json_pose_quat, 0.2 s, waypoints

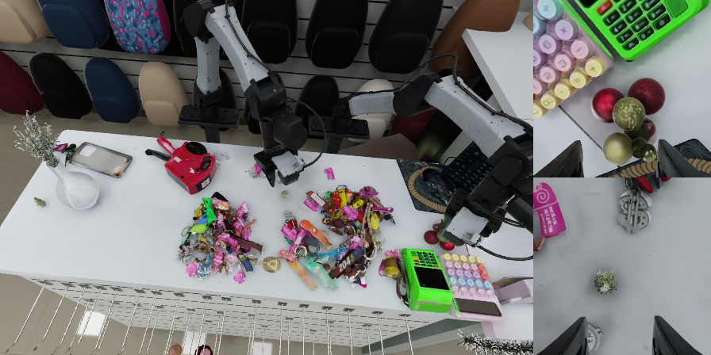R 294 27 66, 29 19 -94, 56 -83 1, 41. L 422 463 110, 7 5 -100, -59 -80 -8, 47. Camera 766 3 748, -57 -1 -82, -8 100 4
{"right": {"position": [0.294, 0.027, 0.066], "rotation": [0.048, -0.940, -0.290, -0.171], "gripper": 0.041}, "left": {"position": [0.422, 0.463, 0.110], "rotation": [0.035, -0.949, 0.312, -0.028], "gripper": 0.047}}

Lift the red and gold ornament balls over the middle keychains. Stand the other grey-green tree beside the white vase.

{"right": {"position": [0.295, 0.039, 0.053], "rotation": [0.048, -0.941, -0.291, -0.169], "gripper": 0.042}, "left": {"position": [0.419, 0.465, 0.089], "rotation": [0.015, -0.950, 0.313, -0.012]}}
